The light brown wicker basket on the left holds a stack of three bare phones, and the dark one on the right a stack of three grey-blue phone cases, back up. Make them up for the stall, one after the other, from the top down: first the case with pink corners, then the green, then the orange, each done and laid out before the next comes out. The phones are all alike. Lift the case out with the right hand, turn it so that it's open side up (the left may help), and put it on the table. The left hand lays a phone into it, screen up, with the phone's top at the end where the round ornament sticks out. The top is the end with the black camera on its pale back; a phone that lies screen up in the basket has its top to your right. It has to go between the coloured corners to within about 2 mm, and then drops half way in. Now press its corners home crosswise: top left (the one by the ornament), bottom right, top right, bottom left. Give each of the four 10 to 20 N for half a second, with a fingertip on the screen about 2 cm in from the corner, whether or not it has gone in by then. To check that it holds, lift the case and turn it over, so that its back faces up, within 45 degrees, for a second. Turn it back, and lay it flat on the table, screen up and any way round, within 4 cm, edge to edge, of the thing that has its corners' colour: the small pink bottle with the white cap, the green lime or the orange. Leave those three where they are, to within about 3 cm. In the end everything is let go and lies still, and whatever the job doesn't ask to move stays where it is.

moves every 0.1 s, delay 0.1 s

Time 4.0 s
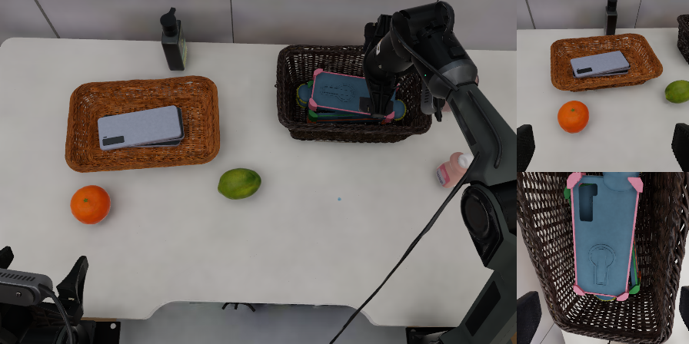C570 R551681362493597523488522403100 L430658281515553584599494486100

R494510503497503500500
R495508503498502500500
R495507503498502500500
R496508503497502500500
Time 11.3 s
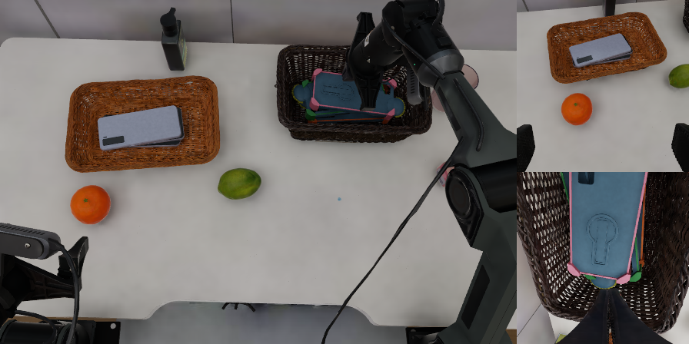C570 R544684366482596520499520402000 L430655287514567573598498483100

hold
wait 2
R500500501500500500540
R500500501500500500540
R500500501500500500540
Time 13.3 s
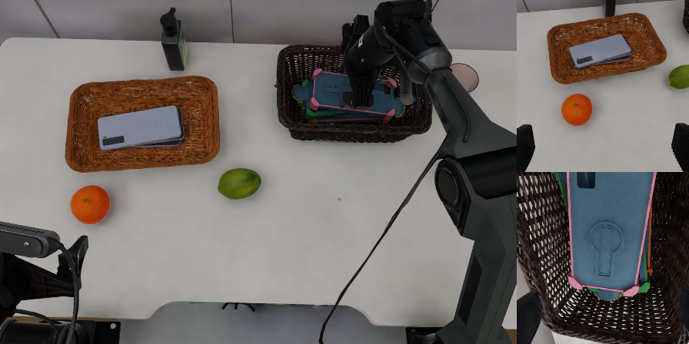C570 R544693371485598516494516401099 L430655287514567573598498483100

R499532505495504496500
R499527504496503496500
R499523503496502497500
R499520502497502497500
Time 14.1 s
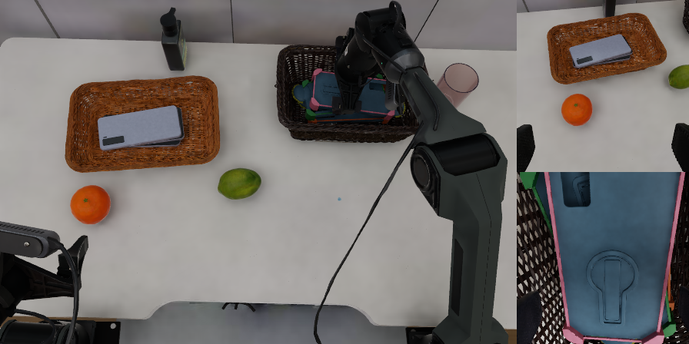C570 R544706373490599511489510401099 L430655287514567573598498483100

R498512499
R498513500498500498500
R499510499
R499507499
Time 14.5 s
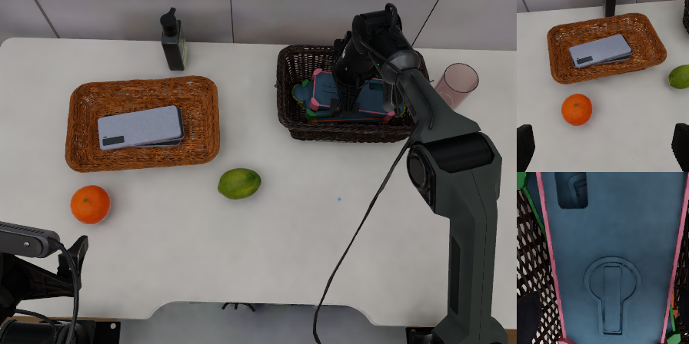C570 R544709374491599510489509401099 L430655287514567573598498483100

R499504498
R499503498
R499504497
R499504497
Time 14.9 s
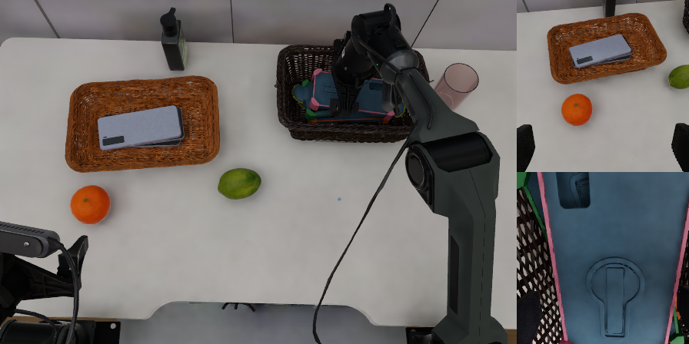C570 R544709374491599510489509401099 L430655287514567573598498483100

R499504497
R500503498
hold
hold
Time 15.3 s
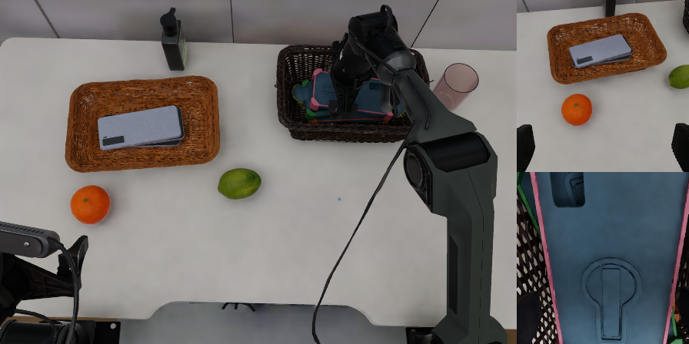C570 R543710374492599509489508401099 L430655287514567573598498483100

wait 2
R501496499
R501491499501500501500
R501480497503499502500
R502468495505498502500
R502454493507497504500
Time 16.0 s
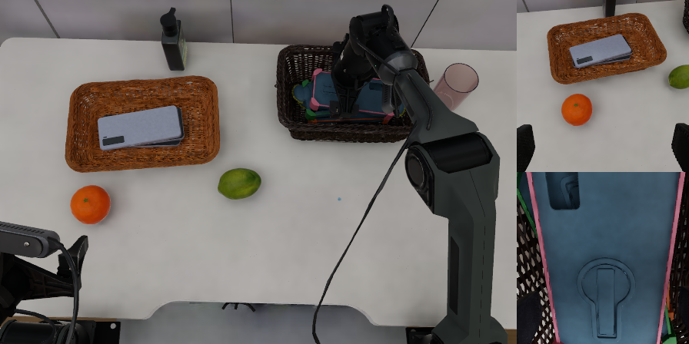C570 R544706372492599509489508401099 L430655287514567573598498483100

R502446491509495505500
R502449490509493506500
R502455489508493506500
R501468493506494505500
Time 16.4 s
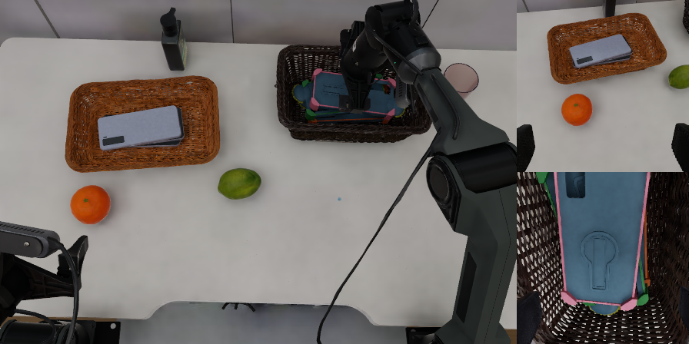C570 R544691368487598516496515401099 L430655287514567573598498483100

R501477496505496504500
R501486499503498503500
R502492500502499502500
R502494501
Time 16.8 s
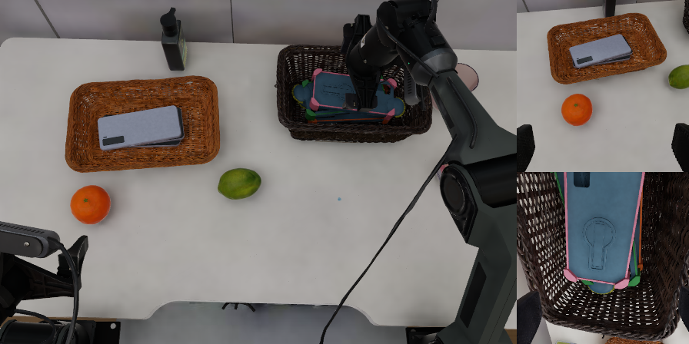C570 R544686366484597517499517402099 L430655287514567573598498483100

R502495501
R501495501
R501495501
R501495501
R501497502
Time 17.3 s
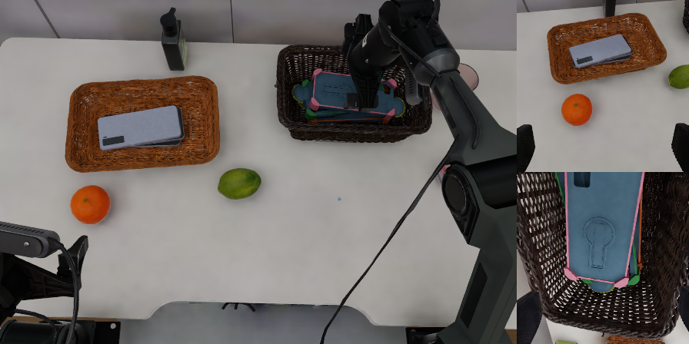C570 R544685366484597518499518402099 L430655287514567573598498483100

R500499502
hold
hold
hold
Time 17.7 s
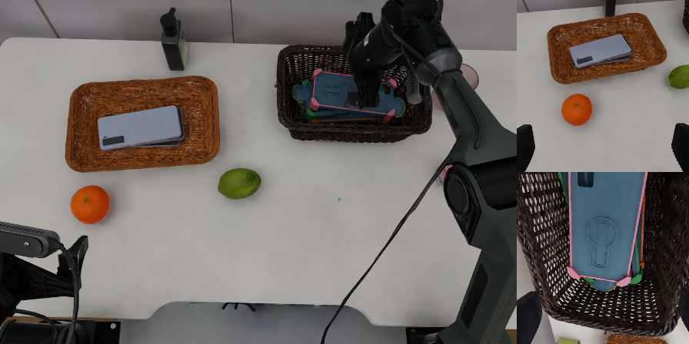C570 R544685367483597519499519402099 L430655287514567573598498483100

hold
R500507502499501499500
R501514505498503498500
R502527510496505497500
R502539514494508496500
R503539514494508495500
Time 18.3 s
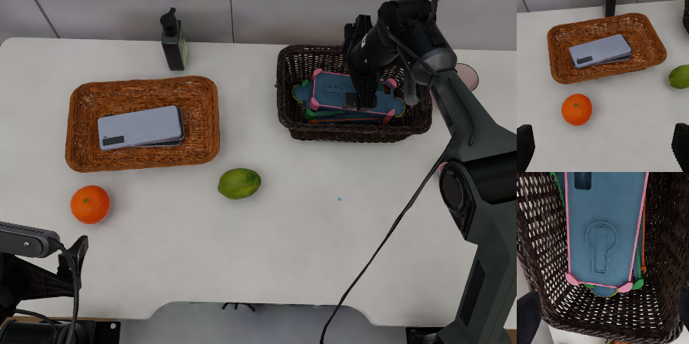C570 R544691369485598516495515401099 L430655287514567573598498483100

R503536512495507495500
R503530509496505496500
R502526507496504497500
R501522506497503497500
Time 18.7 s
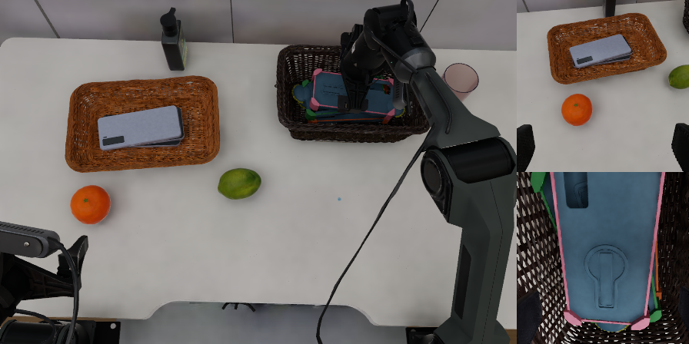C570 R545702372489599512490511401099 L430655287514567573598498483100

R501519505497502497500
R501515504498502498500
R501513502498501498500
R501512501498501498500
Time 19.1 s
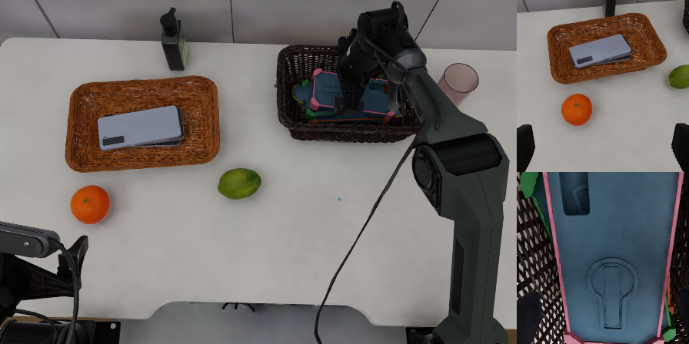C570 R545706373490599511488509401099 L430655287514567573598498483100

R500511502498501498500
R500512502498501498500
R500512502498501498500
R501509500498501498500
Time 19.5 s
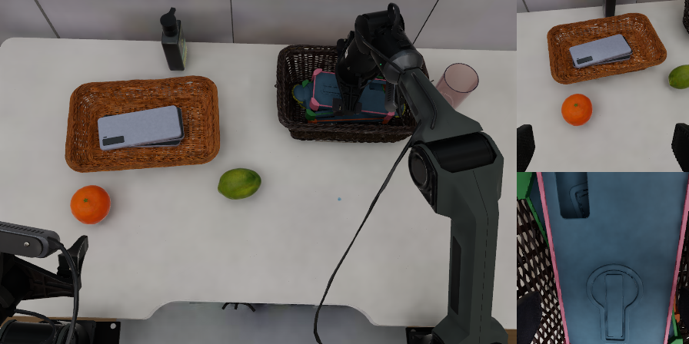C570 R545709374491599510487509401099 L430655287514567573598498483100

R501506499
R501504499
R501504499
R501503499
R501504499
R500503499
